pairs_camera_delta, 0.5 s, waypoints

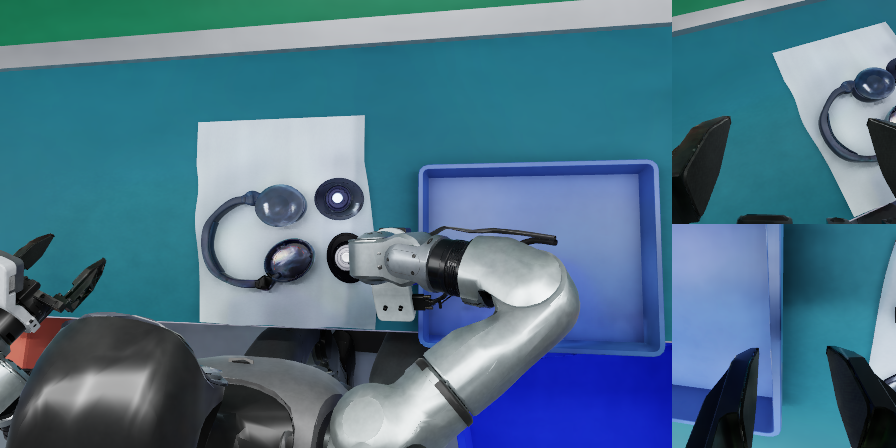R 105 36 779, 36 0 93, -93 1 36, 37. L -343 38 705, 44 -68 58, 90 37 -25, 82. Camera 850, -20 -9 -98

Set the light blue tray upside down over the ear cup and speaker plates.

R: position x=+25 y=+12 z=+22 rotation rx=-0.1 ry=-0.7 rz=-0.7 grip=-1 | L: position x=+0 y=+0 z=+0
